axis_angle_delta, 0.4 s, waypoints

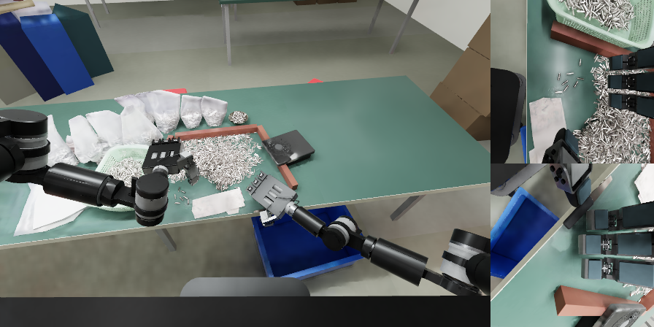R 481 -79 3, 14 -27 -95, -98 -14 -11, 10, tips -111 -72 125, -93 -90 114, -64 -102 117, -43 -122 111. L 538 209 135, -19 -13 -97, 67 71 -23, 81, tips -111 53 139, -134 143 137, -109 165 137, -84 183 130. Base. Camera 43 0 808, 63 0 -77, 0 -100 0

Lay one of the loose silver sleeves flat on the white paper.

right position: 0.5 -0.1 1.3; rotation: -0.76 -0.44 -0.47 0.5; gripper: 0.9; thumb: 0.0 0.0 0.0; index: 0.0 0.0 0.0; middle: 0.0 0.0 0.0; ring: 0.0 0.0 0.0
left position: 0.0 0.0 0.0; gripper: 8.0; thumb: 0.0 0.0 0.0; index: 0.0 0.0 0.0; middle: 0.0 0.0 0.0; ring: 0.0 0.0 0.0
base: 0.0 0.0 0.0
